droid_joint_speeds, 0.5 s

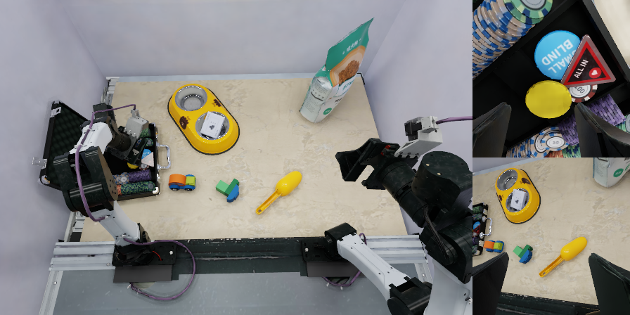R joints 22 43 98 -76 7 25, 126 -259 428, 91 22 -35, 9 -93 -35, 85. L joints 16 102 68 -43 13 45, 333 387 54, 27 -15 -95, -50 -87 -1, 65. Camera -158 4 979, 46 0 -89, -2 -100 -1

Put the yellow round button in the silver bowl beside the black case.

[0.00, 0.00, 0.00, 0.00, 0.00, 0.00, 0.00, 0.00, 0.00, 0.00, 0.00, 0.00, 0.00, 0.25]
